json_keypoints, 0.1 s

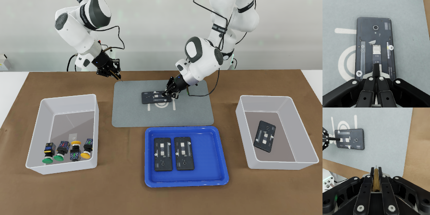R 318 -208 115, -3 47 -88, 5 -88 -47, 11. L 362 22 25, -6 -62 -78, -99 -4 11, 0. Camera 1037 -33 853, -58 3 -81, 3 100 2
{"right": {"points": [322.6, -264.0, 221.2, 317.7, -194.2, 122.5, 319.2, -221.7, 107.8]}, "left": {"points": [368.6, 96.2, 119.4, 351.6, 21.4, 26.5, 371.5, 22.2, 24.4]}}

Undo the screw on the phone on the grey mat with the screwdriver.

{"right": {"points": [326.7, -255.1, 220.3, 321.0, -194.3, 116.5, 320.1, -212.4, 107.9]}, "left": {"points": [367.1, 97.3, 116.0, 349.3, 23.3, 22.7, 369.6, 24.0, 20.5]}}
